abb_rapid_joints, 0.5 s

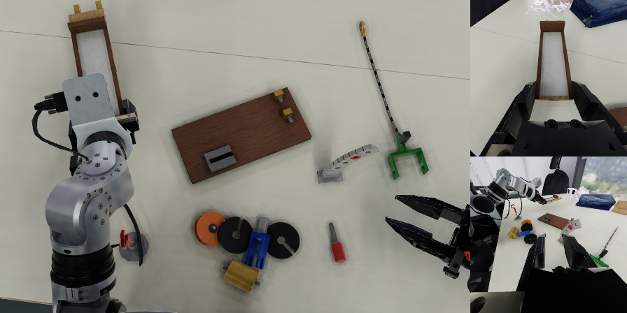R joints -46 -88 99 14 97 -58 67, 228 -193 108, 37 91 -19, 92 -38 -1, 25. L joints -24 0 10 -26 -21 71 37, 341 191 53, 76 31 -58, 37 -93 -2, 52. Camera 59 -22 681, 35 4 -94, 12 -99 0
T_ROB_R: MoveAbsJ [-45.5,-88.0,99.0,13.7,96.7,-57.9,66.6], vmax, fine, tool0;
T_ROB_R: g_MoveTo 24.9;
T_ROB_L: MoveAbsJ [-23.5,-0.1,10.3,-26.4,-21.1,71.2,37.0], vmax, fine, tool0;
T_ROB_L: g_MoveTo 52.0;

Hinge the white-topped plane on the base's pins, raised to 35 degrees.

T_ROB_R: g_MoveTo 26.0;
T_ROB_L: MoveAbsJ [-23.9,-0.3,10.9,-26.6,-22.1,71.1,36.9], vmax, fine, tool0;
T_ROB_L: g_MoveTo 42.2;
